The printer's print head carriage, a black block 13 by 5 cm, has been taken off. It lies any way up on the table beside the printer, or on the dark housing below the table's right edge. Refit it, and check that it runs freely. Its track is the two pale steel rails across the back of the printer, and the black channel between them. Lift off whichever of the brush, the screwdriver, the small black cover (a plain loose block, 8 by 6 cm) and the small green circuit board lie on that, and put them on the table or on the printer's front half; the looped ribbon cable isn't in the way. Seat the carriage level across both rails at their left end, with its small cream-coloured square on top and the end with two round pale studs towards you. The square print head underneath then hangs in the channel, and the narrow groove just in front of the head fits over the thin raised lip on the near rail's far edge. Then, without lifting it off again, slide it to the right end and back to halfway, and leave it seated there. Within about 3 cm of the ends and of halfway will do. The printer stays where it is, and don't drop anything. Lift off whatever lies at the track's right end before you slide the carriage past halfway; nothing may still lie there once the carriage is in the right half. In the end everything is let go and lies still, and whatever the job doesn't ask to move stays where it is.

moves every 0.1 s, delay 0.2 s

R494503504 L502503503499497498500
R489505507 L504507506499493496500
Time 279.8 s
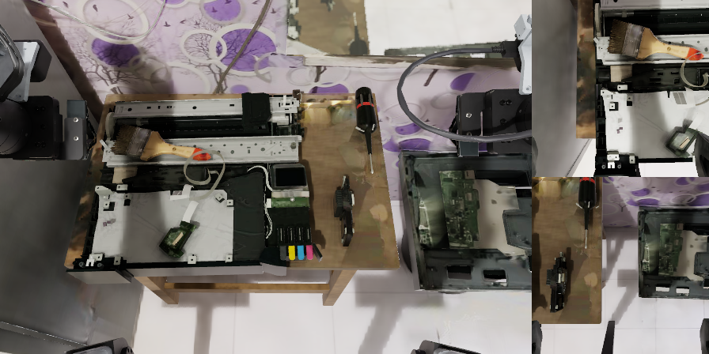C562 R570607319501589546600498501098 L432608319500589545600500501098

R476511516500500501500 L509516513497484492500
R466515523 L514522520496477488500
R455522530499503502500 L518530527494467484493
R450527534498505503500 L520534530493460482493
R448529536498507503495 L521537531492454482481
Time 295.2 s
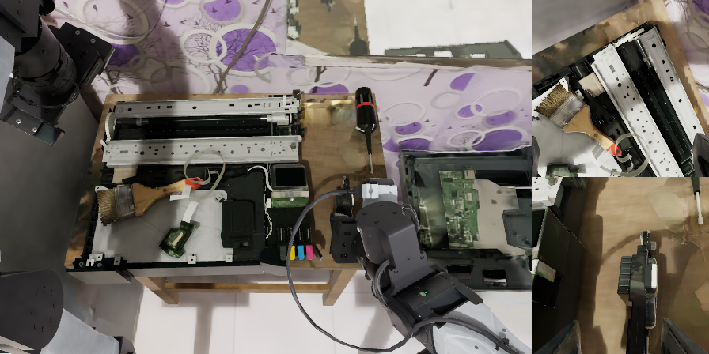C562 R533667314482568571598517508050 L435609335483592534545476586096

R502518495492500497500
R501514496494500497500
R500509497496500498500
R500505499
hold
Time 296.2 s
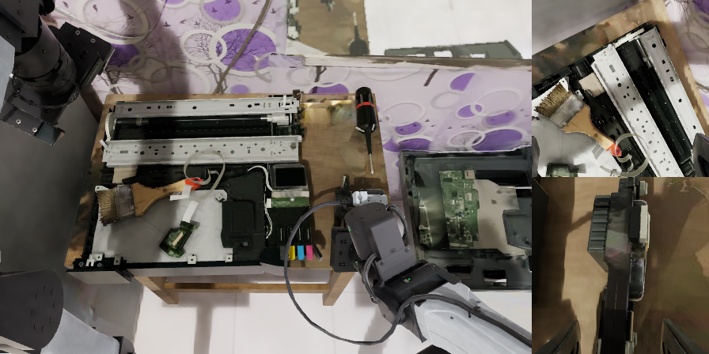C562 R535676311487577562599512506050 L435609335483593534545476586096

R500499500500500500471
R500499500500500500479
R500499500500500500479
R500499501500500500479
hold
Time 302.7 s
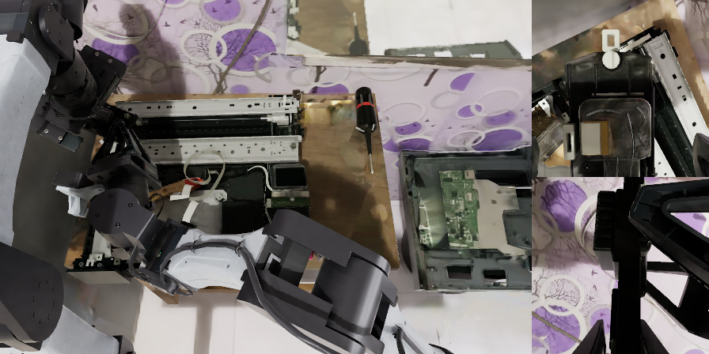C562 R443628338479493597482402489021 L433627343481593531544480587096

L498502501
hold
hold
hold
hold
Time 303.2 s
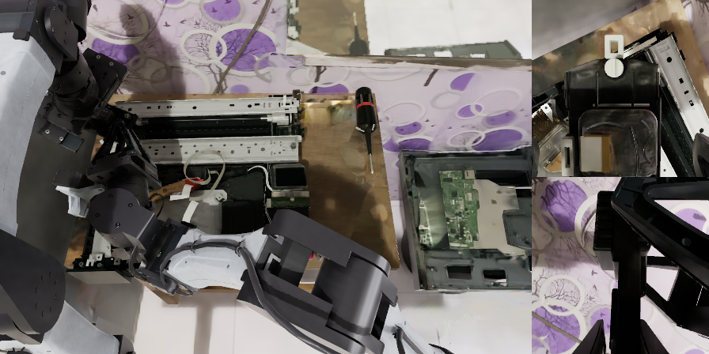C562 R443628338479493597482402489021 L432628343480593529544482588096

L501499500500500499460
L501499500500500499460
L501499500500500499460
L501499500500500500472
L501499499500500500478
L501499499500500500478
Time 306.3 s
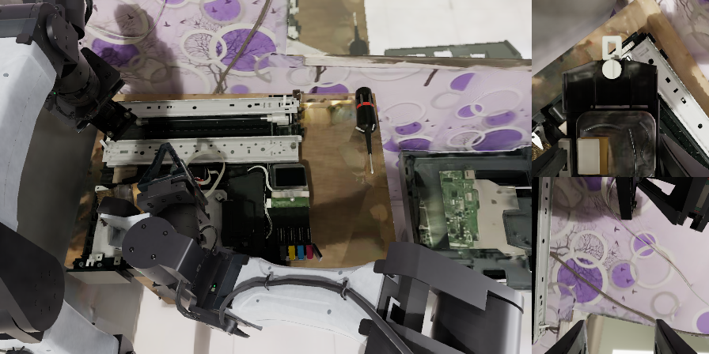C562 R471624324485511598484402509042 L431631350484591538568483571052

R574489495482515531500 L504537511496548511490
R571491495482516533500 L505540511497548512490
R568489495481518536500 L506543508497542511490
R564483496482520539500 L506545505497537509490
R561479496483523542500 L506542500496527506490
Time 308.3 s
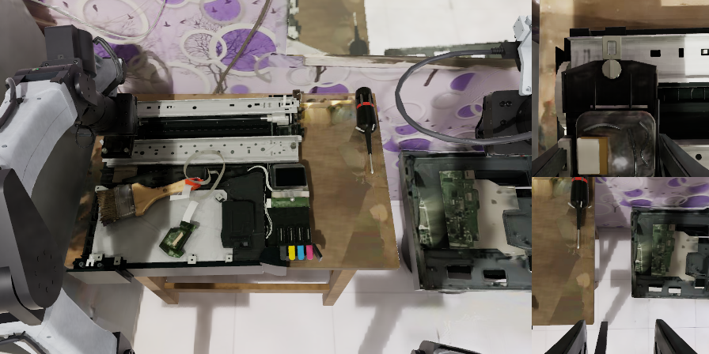C562 R571607319504588547600495500042 L432654358500590544600500501052

R497502499
R497502499
R498502499
R498502499
R499502499
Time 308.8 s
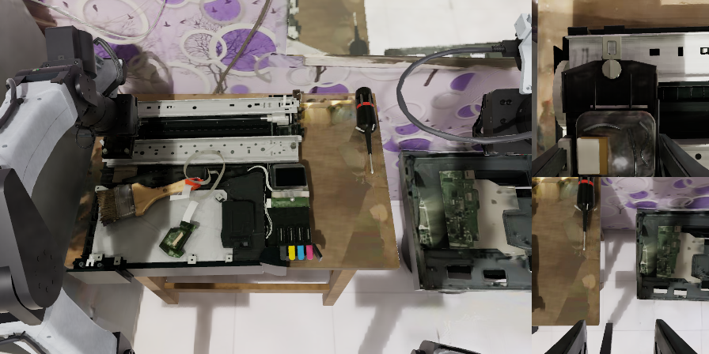C562 R571607319502588547600497501042 L432655358500590544600500501052

R500502499
R500502499
R500502499
hold
hold
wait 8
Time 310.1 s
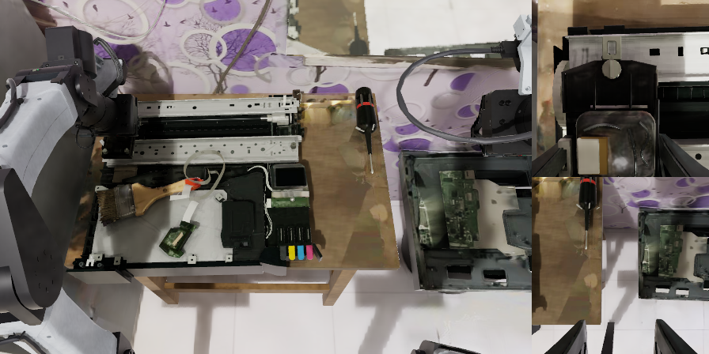C562 R570607319501588547600498501042 L432655358500590544600500501052

hold
L500501500
L500503500499500500490
L500507499498500499490
L501511499497500499490
L501513500496500499490
L501514500496500499490
L501511501497500499490
L501506501
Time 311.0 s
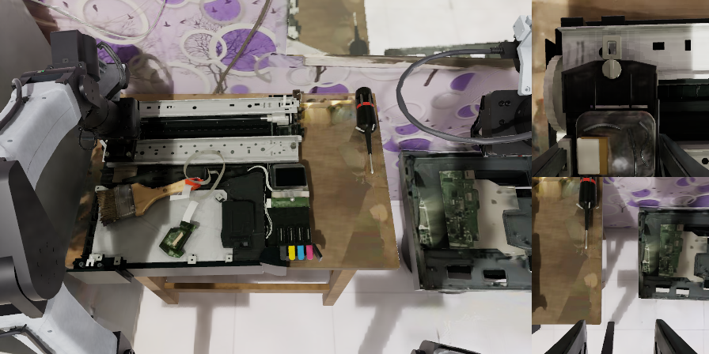C562 R570607319501589546600498501042 L432659357500592540600499501052

L501506503
L501507505500500499490
L501507505
L501506505
L501501501
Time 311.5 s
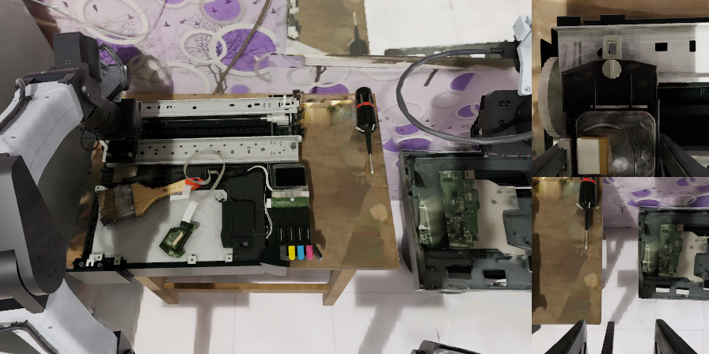C562 R570607319501589546600498501042 L432661358500592540600499501052

L501496499500500499490
L501495494498500499490
L501496491497500499490
L501496491
L501496491497500499490
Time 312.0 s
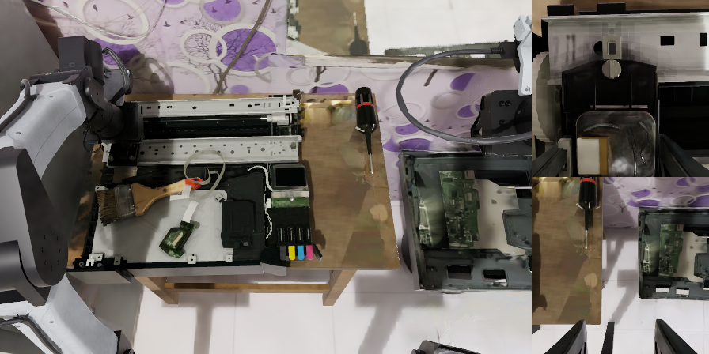C562 R570607319501589547600498501042 L432663358501592538600499501052

L501498493
L501499496
L501501498499500499490
L501503500
L501504499
L501505500
L501504500
L501504500
L501504500
L501504499
L501504500
L501504500
L501504500
L501504500
L501503500499500499514
L501503500499500499505
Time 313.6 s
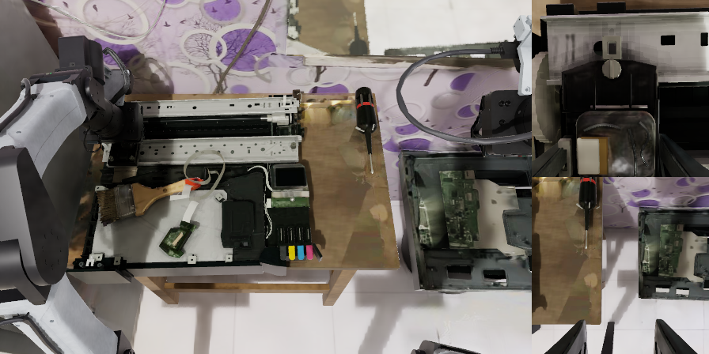C562 R570607319501589547600498501042 L432663358501593538600499501052

L501503500
L501497500
L501496500
L500496500
L500496500
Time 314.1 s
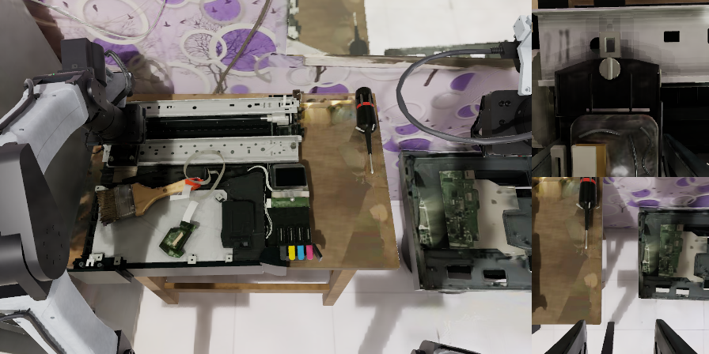C562 R570607319501589547600498501042 L432665358501593536600498501057

L504496500
L507496501
L515496501
L521495502502499500500
L533495502
L541495503503500501500
L545495503503499502500
L547495503504498502500
L548496504505497501500
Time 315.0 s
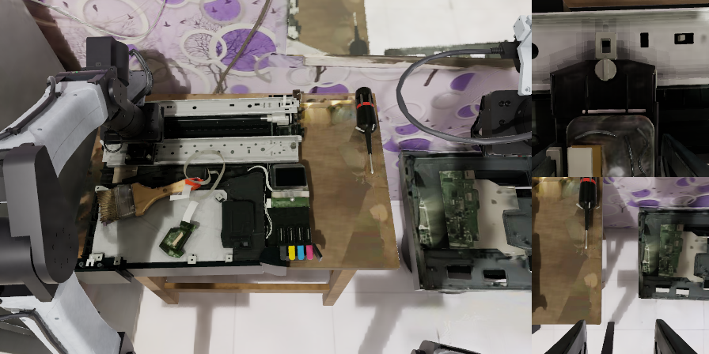C562 R570607319501589547600498501042 L445665359503593536600497499057

L548496505506496501500
L547497504506496501500
L547498504506495501500
L548499505506495501500
L549499507507496501500
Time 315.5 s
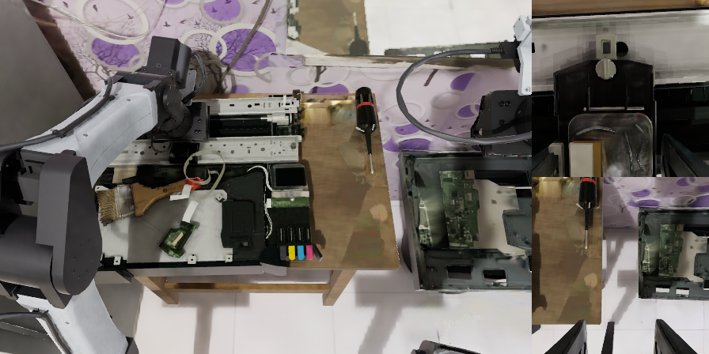C562 R570607319501589547600498501042 L465664359504592540600497497057

L550497508508496501500
L550496507509496501500
L550496507509496501500
L550496507510496501500
L547495506509496501500
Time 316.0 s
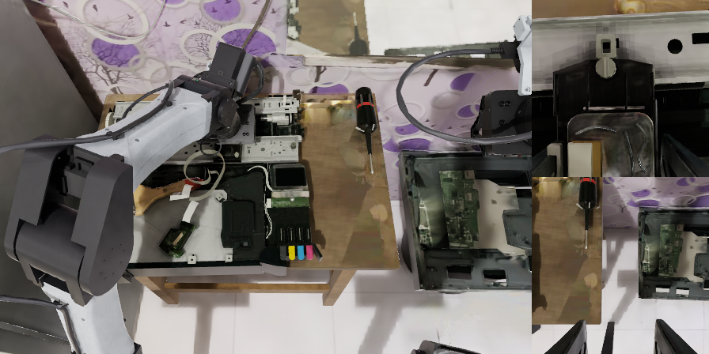C562 R570607319501589547600498501042 L486665360503589545600498498057

L544495506509496501500
L536495506508496500500
L530495505507496500500
L522494505506497501500
L518494505505497501500
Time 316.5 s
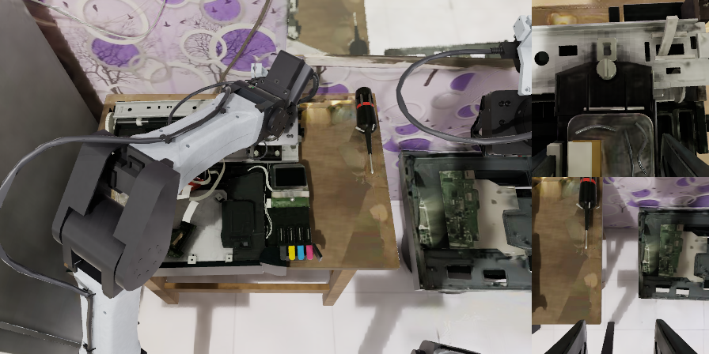C562 R570607319501589547600498501042 L502665360502586551600498499057

L508495504504497501500
L500495504504496501500
L492494503503495501500
L486494503502495502500
L476494502501494502500
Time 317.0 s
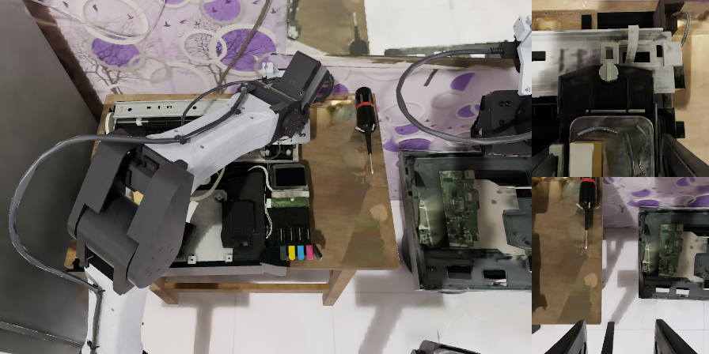C562 R570607319501589547600498501042 L506664361502585553600498501057

L468493502500494502500
L459492501500494501500
L455489500499495501500
L454489498498497501500
L456489498498499501500
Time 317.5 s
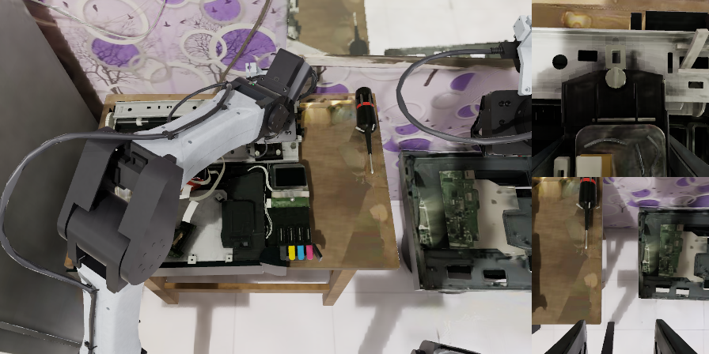C562 R570607319501589547600498501042 L495666362498587549600498508057

L457489497498501501500
L458490497498502501500
L461490496
L464491496499503501500
L471491496499503501500
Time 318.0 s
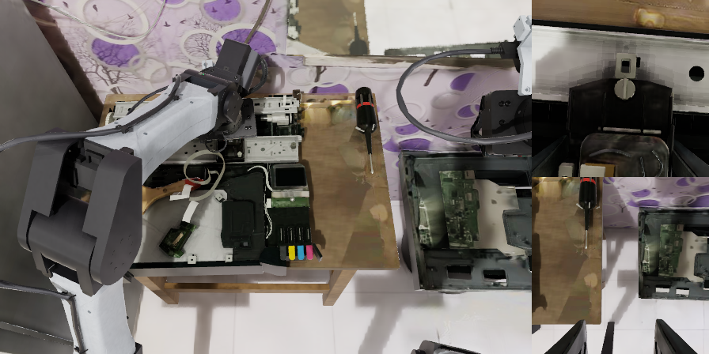C562 R570607319501589547600498501042 L477665362497590543599498512057

L475491496500503501500
L482491496501503501500
L486491496501502502500
L491490496502502502500
L494490496502502502500
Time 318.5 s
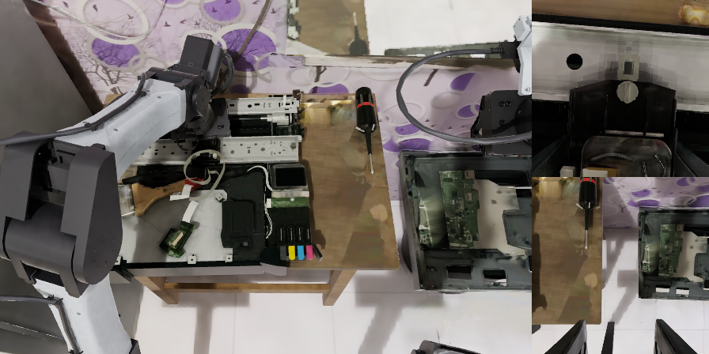C562 R570607319501589546600498501042 L469665361498592540599497510057

L495490497502501502500
L495490497503501502500
L495490498503500502500
L495490498503500502500
L496491499503500501500
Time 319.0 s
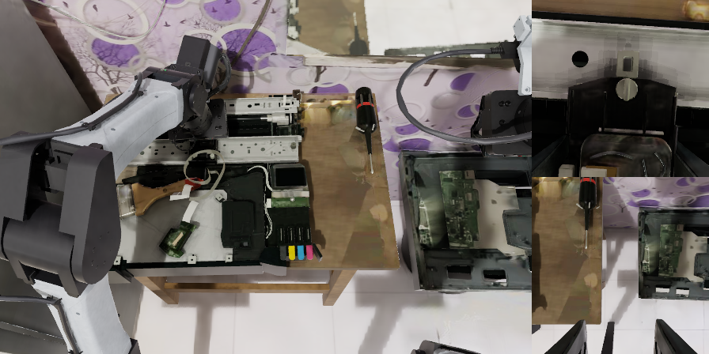C562 R570607319501589546600498501042 L468665360498592539600498509057

L496494500
L497498501
L498500501
L498500501
hold
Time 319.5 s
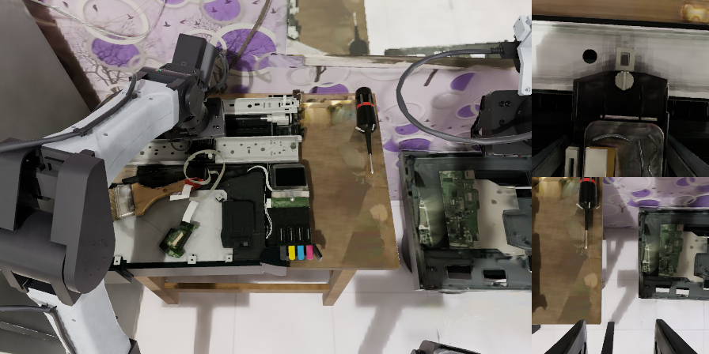C562 R570607319501589546600498501042 L467663360498591541600498509057

hold
hold
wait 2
L500500500500500500519
L501500500500500500519
L501500500500500500510
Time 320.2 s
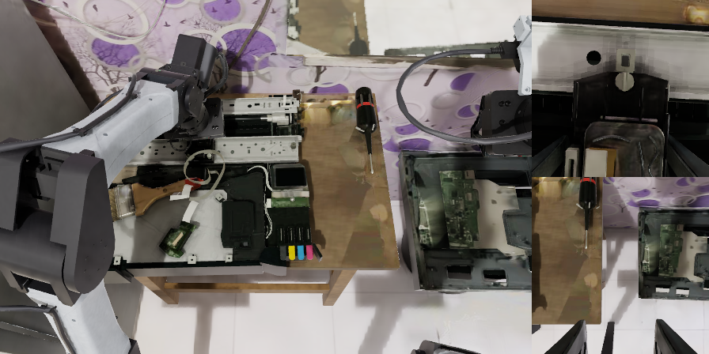C562 R570607319501589546600498501042 L467663360497591541600499509066

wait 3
L502496500501501499500
L502492500502500499500
L502481499504501499505
L502473498505501498505
L502465490504502499512
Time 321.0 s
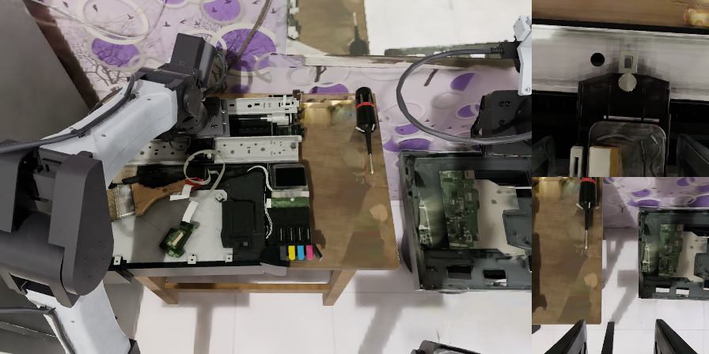C562 R570607319501589546600498501042 L467661360497590543600498509078

L502461482501504499510
L502462475497506500505
L504462475496507501500
L506467483498507500500
L509472490499506499500
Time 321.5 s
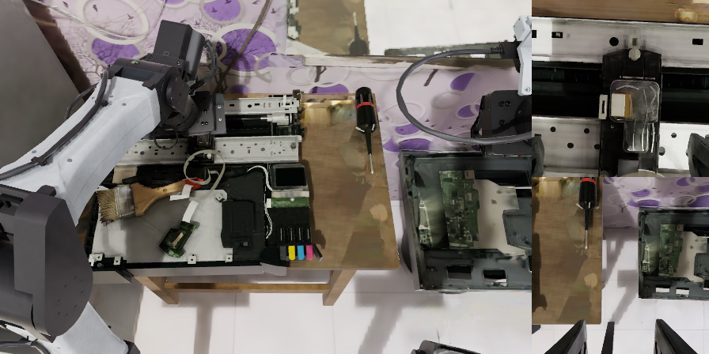C562 R570607319501589546600498501042 L464649352497591542600500508090

L510482495500505498500
L511489500501504498500
L510492501501504497500
L510492501500503498500
L510492501500503498500
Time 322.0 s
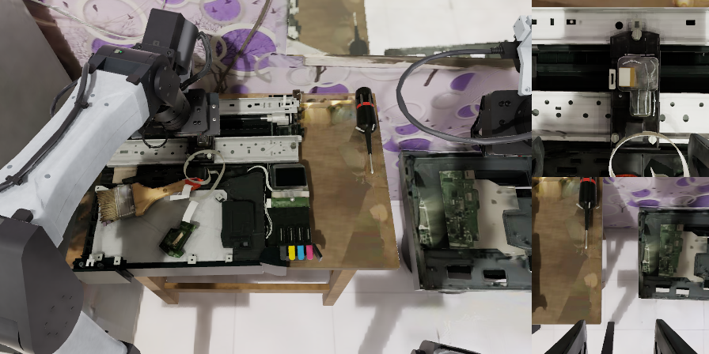C562 R570607319501589546600498501042 L464643348497592540600501504090

L510492502501503498500
L508495503501502498500
L505498501
L503499501
hold
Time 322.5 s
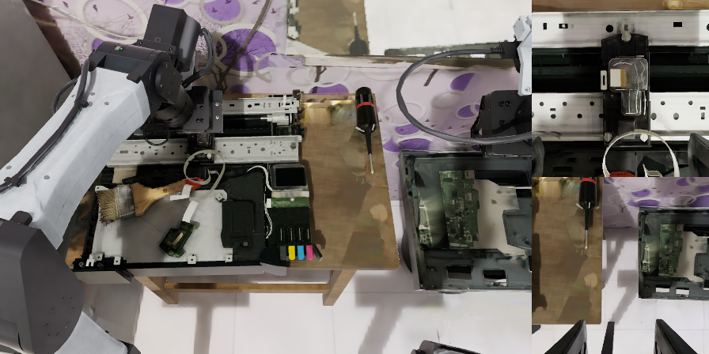C562 R570607319501589546600498501042 L466641348500591541600500502090

hold
L500502500
hold
L500502500
L500502500
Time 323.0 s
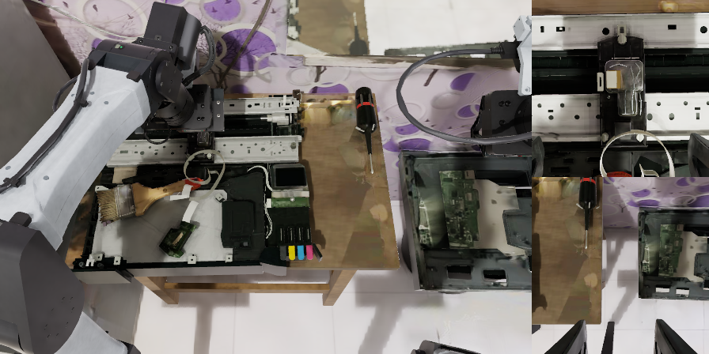C562 R570607319501589546600498501042 L466640349500591541600499502090

L499502500
L499502500
L499502500
L499502500
L499502500
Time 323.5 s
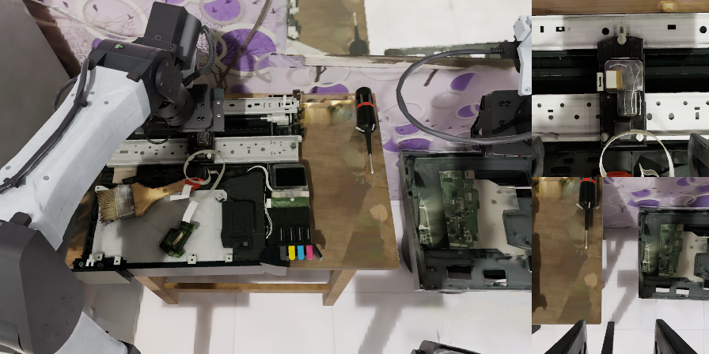C562 R570607319501589546600498501042 L466640349500591541600499502090

L500502500
L500502500
L500502500
L500502500
L500502500
